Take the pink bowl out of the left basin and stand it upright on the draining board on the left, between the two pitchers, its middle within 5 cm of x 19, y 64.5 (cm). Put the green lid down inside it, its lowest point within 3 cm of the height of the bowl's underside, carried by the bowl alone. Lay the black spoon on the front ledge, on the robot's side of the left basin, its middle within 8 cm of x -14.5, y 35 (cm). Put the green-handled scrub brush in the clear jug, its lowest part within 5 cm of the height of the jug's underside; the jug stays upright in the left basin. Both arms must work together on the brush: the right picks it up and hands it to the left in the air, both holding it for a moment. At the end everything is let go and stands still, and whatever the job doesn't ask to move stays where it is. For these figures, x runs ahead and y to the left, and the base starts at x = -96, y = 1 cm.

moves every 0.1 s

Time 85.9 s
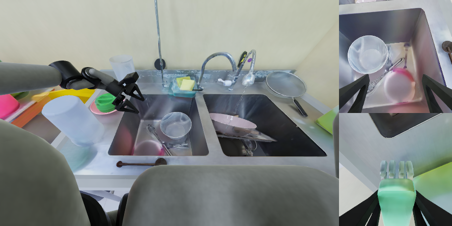C546 R678589295519598491544499590041e610503240 L464579335570570491488500401079e414508258

R469486503503497511490 L516485506497500501500
R474484503503498509490 L515485505
R478482501503499508490 L520482505499501499500
R470482501503497511490 L518481507497500499500
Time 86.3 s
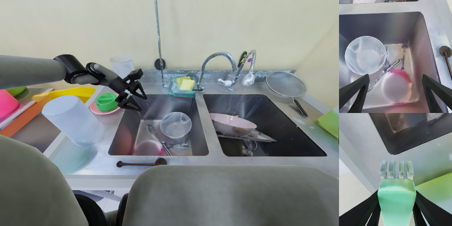C546 R668584297507600496540500592041e608500237 L468576336569571488489494401079e415507259

R462480504504496513490 L521479508497500500500
R475484502503498508490 L517483507
R475484500503498508490 L517483506498500499500
R468483501503497511490 L520481505496500498500
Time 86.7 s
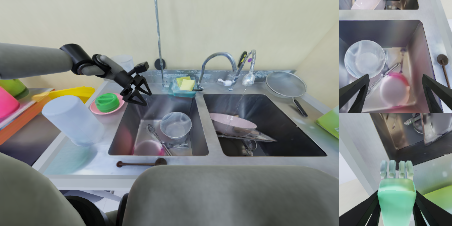C546 R657579298494600501536501593041e606497233 L475570338570570485489490401079e416506262

R462479503504496513490 L525476507497500498500
R475484502503497509490 L518482506
R475484501503497509490 L517483504498499498500
R468483501503497511490 L519481504497498496500
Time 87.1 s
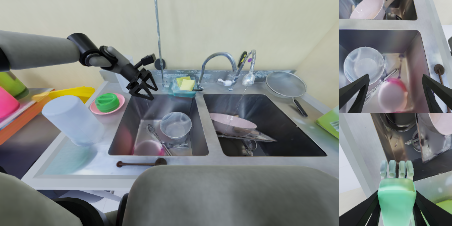C546 R647573300481598506532501595041e604495229 L482565340571568483490486402079e418505265

R462478503504496513490 L524477505497499495500
R474483502503497509490 L518482504499500496500
R474485501503497509490 L513488500499499495500
R468483501503497511490 L510491497499497492500
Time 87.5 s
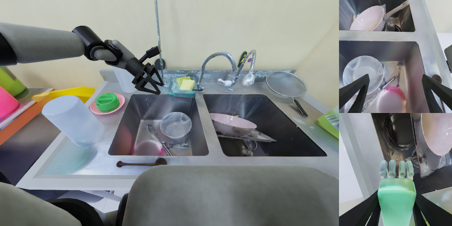C546 R636567301468594510528500596041e603494226 L488559340576563481489484402079e419504267

R462479502504495513490 L510491497500496490500
R474483501503497509490 L506494499501496493500
R474486501502497509490 L503496499501496493500
R467485502502497511490 L505495497502496491500
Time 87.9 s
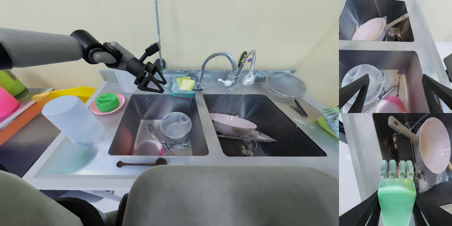C546 R625562303455589512524499597041e602493223 L491556338582554484490485402079e418505265

R461482503503496513490 L506496496501496490500
R472485502502497509490 L503498498500496493500
R473487502502497509490 L502498498501496493500
R466486503502497512490e496495498 L503497496502496492500
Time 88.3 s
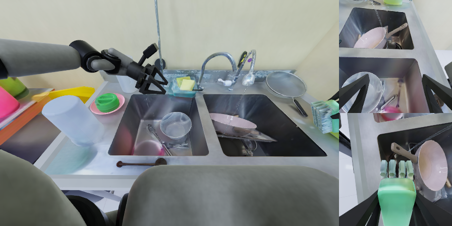C546 R613557305443581514520497598041e601493221 L493556336588546487492487401079e416506262

R460484504502496514490e496495498 L502499495501495491500
R473489501501497509490 L501499498501496493500
R472492501500497510490 L501498498501496493500
R466490503501497512490 L502497496501495491500
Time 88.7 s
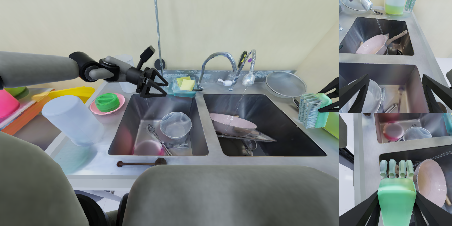C546 R602553307432572514517497598041e600492221 L494556334593537490494488401079e415507260

R459490504500496514490 L502499494501495490500
R470491503500497510490 L500500498501496493500
R470492504500498510490 L501498499501496493500
R465492505500498512490 L502496497501495491500
